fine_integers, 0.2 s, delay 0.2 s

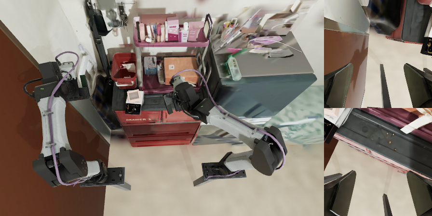R 314 -71 158, 70 32 -63, 42 -91 1, 87. L 327 380 234, 63 6 -78, 9 -100 0, 86. Camera -122 24 923, 47 -3 -88, -5 -100 1
31352,-7149,15797,-26235,-5876,-12468,8679,32657,38003,23403,-29279,-1377,-10348,8575

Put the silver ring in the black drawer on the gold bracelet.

done
